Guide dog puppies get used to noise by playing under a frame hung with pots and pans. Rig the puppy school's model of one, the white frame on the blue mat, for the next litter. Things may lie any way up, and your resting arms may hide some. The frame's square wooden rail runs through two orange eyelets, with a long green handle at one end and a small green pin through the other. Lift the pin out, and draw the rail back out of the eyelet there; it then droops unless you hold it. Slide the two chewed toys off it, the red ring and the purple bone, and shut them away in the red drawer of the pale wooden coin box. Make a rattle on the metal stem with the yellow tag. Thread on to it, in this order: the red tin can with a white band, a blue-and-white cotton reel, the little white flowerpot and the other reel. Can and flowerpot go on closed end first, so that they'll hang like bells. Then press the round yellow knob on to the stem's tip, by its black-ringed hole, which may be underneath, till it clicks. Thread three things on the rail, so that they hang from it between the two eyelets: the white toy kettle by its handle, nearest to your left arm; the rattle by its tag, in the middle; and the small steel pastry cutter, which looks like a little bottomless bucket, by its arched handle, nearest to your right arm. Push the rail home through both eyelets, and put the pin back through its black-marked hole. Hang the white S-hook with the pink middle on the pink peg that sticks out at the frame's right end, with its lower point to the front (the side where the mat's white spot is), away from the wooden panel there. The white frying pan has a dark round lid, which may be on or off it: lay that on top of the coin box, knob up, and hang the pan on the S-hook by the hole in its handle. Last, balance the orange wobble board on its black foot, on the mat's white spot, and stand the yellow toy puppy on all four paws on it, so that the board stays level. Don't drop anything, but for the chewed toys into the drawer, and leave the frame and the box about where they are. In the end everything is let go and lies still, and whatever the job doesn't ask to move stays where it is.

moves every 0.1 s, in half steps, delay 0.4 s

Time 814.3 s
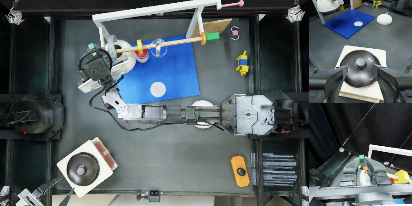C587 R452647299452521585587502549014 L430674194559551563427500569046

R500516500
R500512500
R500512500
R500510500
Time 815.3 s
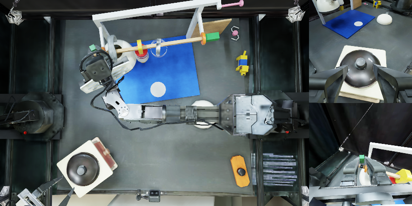C587 R452650299452521585587501549014 L430674194559551563427500569046

R500506500
R500508498
R500504500
R500504500
R500506498
R500506500
R500506500
R500504500
R500504500
R500504500
R500506500
R500504500
R500504500
R500506500
R500504500
R500506498
R501508494
R499512494
R499518494
R499520494
R499522494
R499522494
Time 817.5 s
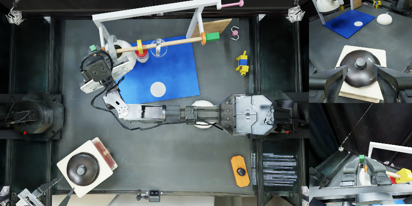C587 R452650299452521585587501549014 L430674194559551563427500569046

R499526494
R499530494
R500500500500500500490
R500500500
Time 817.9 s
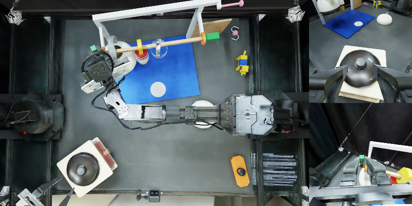C587 R452651300452520586587501548014 L430674194559551563427500569046

hold
hold
hold
hold
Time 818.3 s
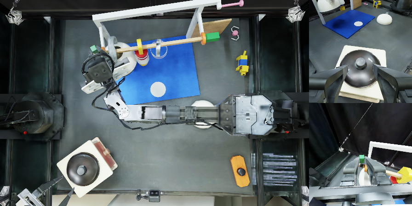C587 R452651299452519586587501549014 L430674194559551563427500569046

hold
hold
hold
R501504496
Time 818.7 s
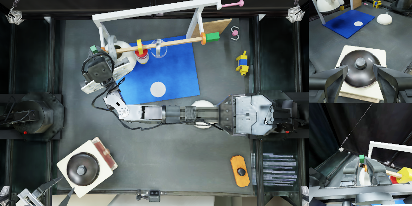C587 R452651299452519586587502549014 L430674194559551563427500569046

R499506487
R501506488
R501508488
R498510489
R498516489
R500514492
R500518492
R499522494
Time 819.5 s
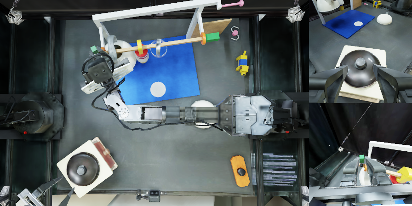C587 R453651299453520586588502548014 L430674194559551563427500569046

R499530494
R499532494
R499530494
R500500500500500500490
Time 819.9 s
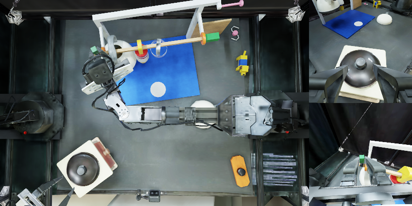C587 R453652299453518586588502548014 L430674194559551563427500569046

R500500500
R498504498
R498504498
R498504498
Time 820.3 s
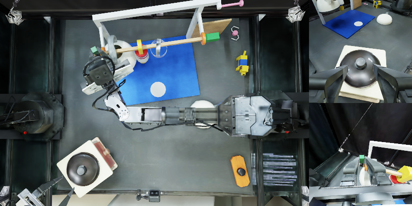C587 R453652299453517586588501548014 L430674194559551563427500569046

R499502496
R498500491500502502490
R498498491
R497500493500504502490
R499502494
R499502494500502500490
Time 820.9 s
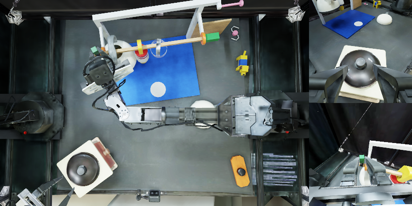C587 R453652299453517587588502547014 L430674194559551563427500569046

R499504494
R499502496500502500490
R499510496
R499514494
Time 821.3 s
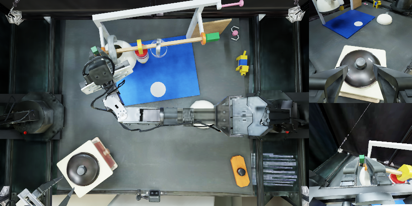C587 R453652299455517588589503545014 L430674194559551563427500569046

R499516494
R499520494
R499524494499500496490
R501528496
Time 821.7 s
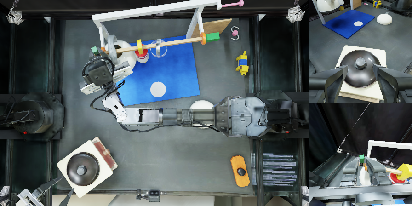C587 R453652299456517588590502544014 L430674194559551563427500569046

R499530496
R499532494
R499536494
R499536496
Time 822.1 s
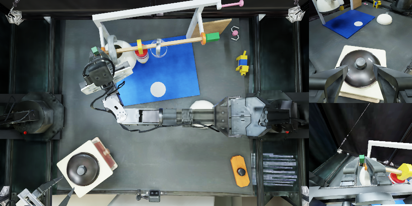C587 R453652299456516589590503544014 L430674194559551563427500569046

R499534496
R499536496
R499536496
R499536496497498495490
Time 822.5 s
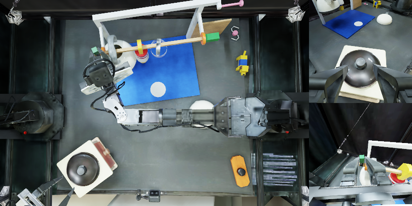C587 R453652299456515589590503544014 L430674194559551563427500569046

R499534494
R499534496495498495490
R499536496495500495490
R499536496495500495490
R499530496495500497490
R499528496495502497490
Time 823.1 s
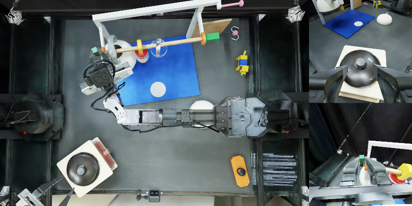C587 R453652299456514589590502544014 L430674194559551563427500569046

R499526496495504497490
R499530494495504497490
R501526494495504497490
R501524496497504497490
R503524497497504495490
R503524497497504495490
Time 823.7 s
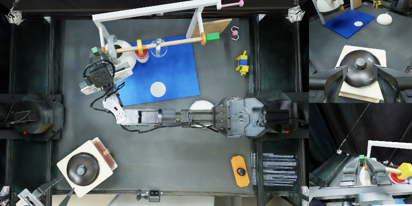C587 R453652299458515589591503542014 L430674194559551563427500569046

R503524497497504495490
R503524497497502495490
R503522495497502495490
R501522494497500495490
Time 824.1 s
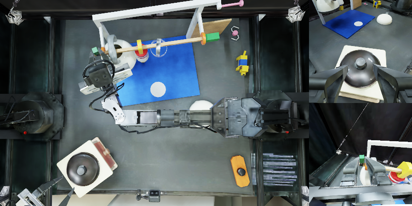C587 R453652299459515590591504541014 L430674194559551563427500569046

R501524494497500495490
R501520494
R501520494
R501522494497500495490
R503524497497500495490
R503522497497500495490
R501522494497500495490
R501518494
R501514496497500495490
R499510494497500495490
R499508494
R499506496498500498514
R499510496498500498512
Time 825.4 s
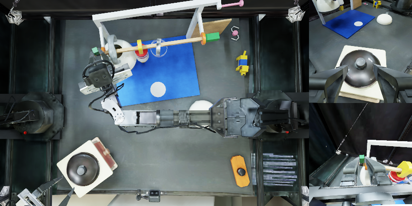C587 R453653299460515590592503540014 L430674194559551563427500569046

R499508496498500498508
R501498496
R499498496
R499496496
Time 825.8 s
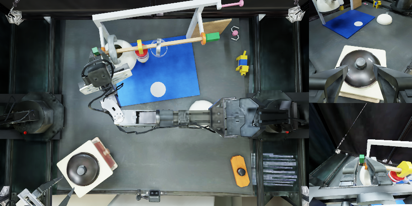C587 R453654299461517590592502539025 L430674194559551563427500569046

R499498496
R501498496
R501496496
R499496496
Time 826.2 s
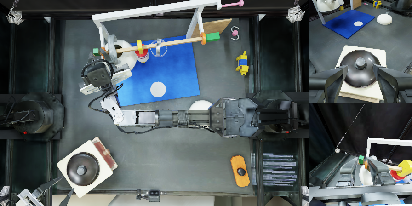C587 R453654299461518590592502539025 L430674194559551563427500569046

R499496496
R499496496
R499496496
R501496496
R499496496
R500494498
hold
R501496496
R500496498
hold
R499498496
R501496496
R500496498
R500496498
R500494498
R501496496
R501496496
R500494498
hold
R500496498
R500496498
R500496498
R501498496
R507488487500500500506
R513482476500500502506
R523476452
R530470429
R549460443494500499500
R566446469489502495500
R561452495488504497500
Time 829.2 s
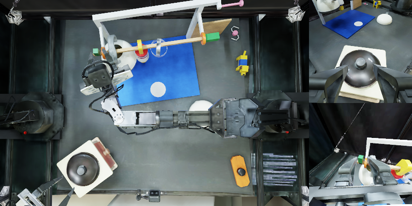C587 R455654297462518591592501538030 L430674194559551563427500569046

R566462518484506497506
R569474529481504492506
R579470542477506491500
R562476536483506494500
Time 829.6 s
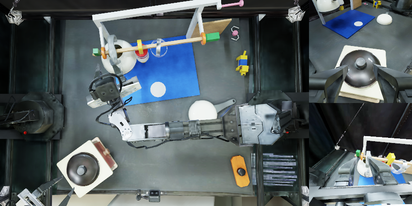C587 R463649289463523590593501538030 L430674194559551563427500569046

R563486528481502494505
R571498520476498489505
R575496521473498490500
R580500526471500492505
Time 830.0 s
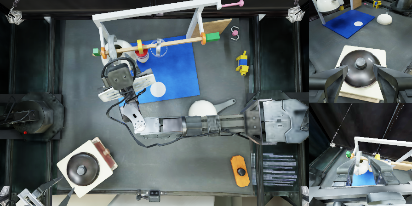C587 R475645294467535588594500535036 L430674194559551563427500569046

R583508524469498491505
R577508521471496492500
R578510519473496494506
R580510518472496496506
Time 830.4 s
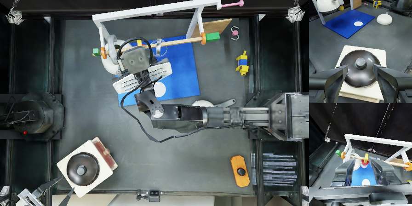C587 R486645297469550581593499536042 L430674194559551563427500569046

R584512520472496496500
R556510516480498498500
R556512516484498499500
R566514516484498500500
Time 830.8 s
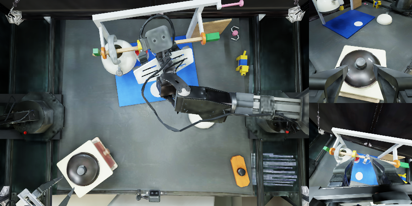C587 R500646300470564570592501539050 L430674194559551563427500569046

R578510519481498502500
R555508518487500501500
R556514516487502501500
R563516514487502501500
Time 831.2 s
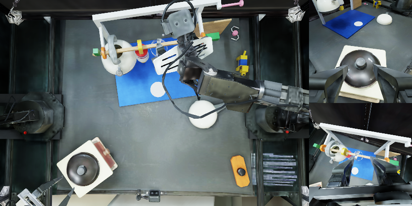C587 R511646302469572562591505540050 L430674194559551563427500569046

R576516517485502501500
R556514516490502500500
R554518514491502502500
R561524511491502502500
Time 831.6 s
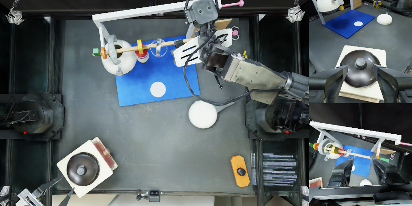C587 R523646305468576556591509539050 L430674194559551563427500569046

R575524514491504502500
R554522514492506500500
R553526512493506503500
R561536509492506500500
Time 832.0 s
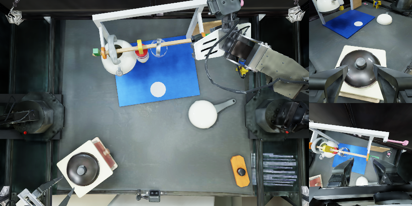C587 R534647308467578553592513538050 L430674194559551563427500569046

R573538514492506500500
R552530513494506501500
R549536511494508501500
R553546510494508499500
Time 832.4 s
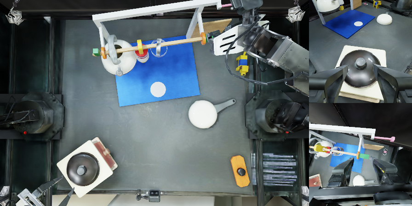C587 R545648310467579552593516535050 L430674194559551563427500569046

R567552513494510499500
R549542511494508499500
R545548512492508498500
R548558515493508496500
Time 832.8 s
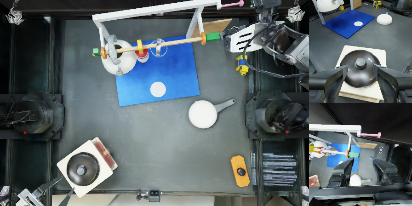C587 R556652312469579552594517530050 L430674194559551563427500569046

R557570519491510494500
R540554513493508496500
R532560515491508496500
R533572519489508494500
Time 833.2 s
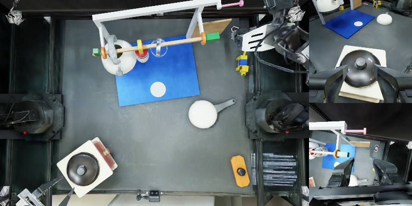C587 R566658314472580552595517526050 L430674194559551563427500569046

R542586523486510489500
R533572519488508491500
R525574518486504491500
R522582523486504491500
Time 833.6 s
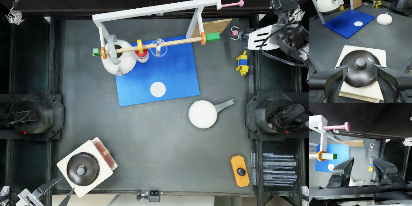C587 R573666317476582552597515521050 L430674194559551563427500569046

R525592528484506490500
R517570518487504493500
R513574517485502493500
R508582520484502490500
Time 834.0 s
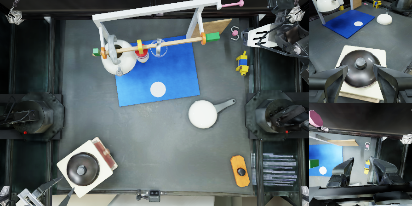C587 R579676321483586548598510517050 L430674194559551563427500569046

R511590523484502490500
R509570516487502493500
R505560513489502495500
R502556511491500496500
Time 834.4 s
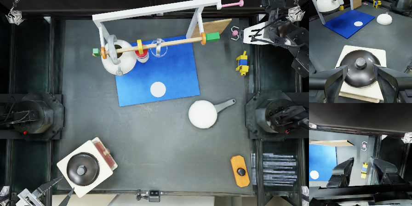C587 R582687325488589543599506515050 L430674194559551563427500569046

R499550512491500496500
R500544510493500496500
R500538508493500496500
R502532509
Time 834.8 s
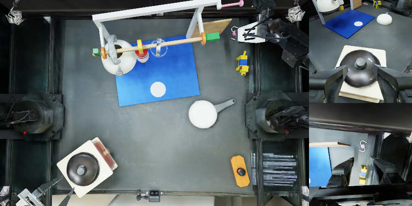C587 R582696328491592538599503515050 L430674194559551563427500569046

R501528506
R500526508494502499500
R501528506494500499500
R501528506
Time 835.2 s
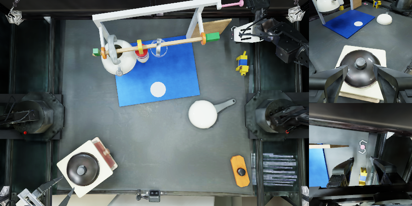C587 R582701329493593536599501516050 L430674194559551563427500569046

R501522504
R502516500
R502514500
R500512500
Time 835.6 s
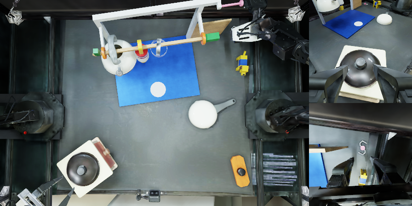C587 R582704330494594535599501517050 L430674194559551563427500569046

R500514498
R500512500
R500514498
R500514498
R500514498
R502512498
R502512500
R500512498
R500512498
R502512498
R500512498
R500512498
R502512498
R502512500
R502512498
R500512498
R500512498
R500512498
R502512498
R500514498
R500512498
R503518497494502499500
R505524497494502499500
R503528497
R503528497
R506532493
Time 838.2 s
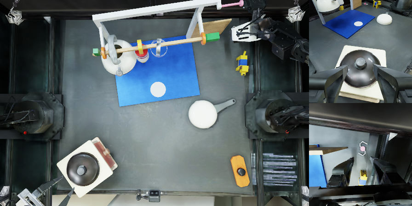C587 R582705331494594534599500517050 L430674194559551563427500569046

R506534491494502499500
R506536489492502498500
R507536487492504498500
R506532489494504501500
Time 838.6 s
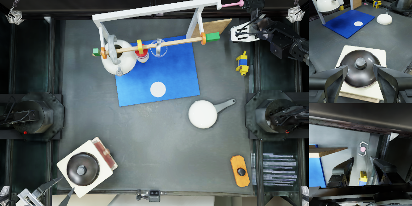C587 R582707331494594535598500517050 L430674194559551563427500569046

R506532489494504501500
R508534490494504501500
R508536490494502499500
R506534491494502499500
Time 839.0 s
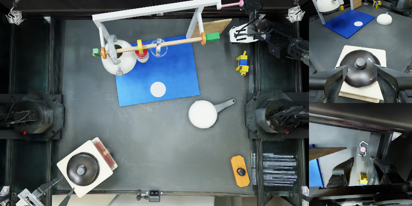C587 R582710331494594534598500518050 L430674194559551563427500569046

R508536490494502499500
R508536490494504501500
R508536490494504501500
R508530490494504499500
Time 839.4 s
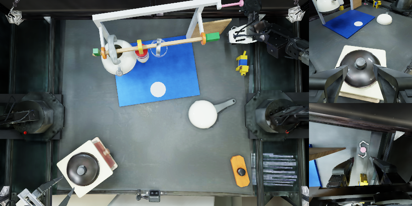C587 R582712331494594533598500518050 L430674194559551563427500569046

R506528491494502499500
R506530493494504501500
R503530495
R505528497
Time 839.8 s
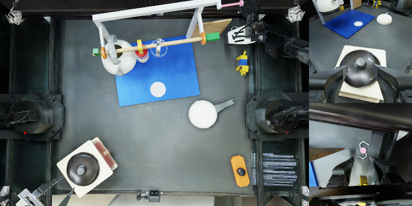C587 R583715331494594533598500518050 L430674194559551563427500569046

R503526497
R503526495
R503526495
R500500500500500500500
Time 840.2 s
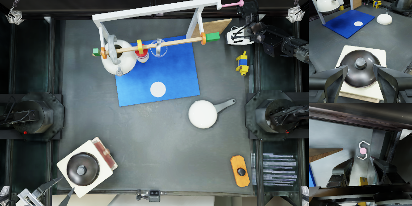C587 R583718331494595532598500518050 L430674194559551563427500569046

R500500500
hold
hold
hold
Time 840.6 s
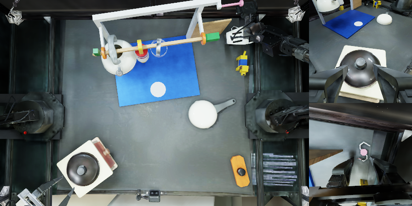C587 R582718332494594533598500518050 L430674194559551563427500569046

R500506498
R500504498500502502470
R498504498500500502470
R498506498500500500483
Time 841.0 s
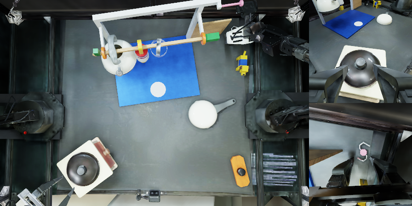C587 R582718332494594532598499518050 L430674194559551563427500569046

R500504498500500500489
R501504496500502500489
R501504496498502502489
R501476486
